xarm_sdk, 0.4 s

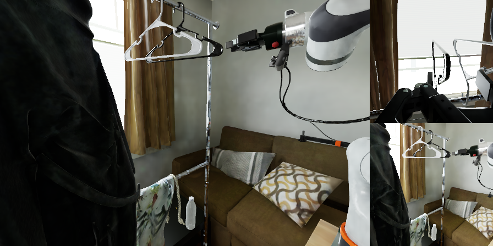R 410 55 989, 92 38 -7, -38 93 0, 60. Camera 12 559 819, 79 -58 -18, -59 -81 -1
arm.set_servo_cartesian([410.1, 54.6, 989.0, 179.6, 86.0, -158.2])
arm.set_gripper_position(579)

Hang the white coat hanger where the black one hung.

arm.set_servo_cartesian([364.1, 97.3, 976.8, 177.4, 86.0, -162.2])
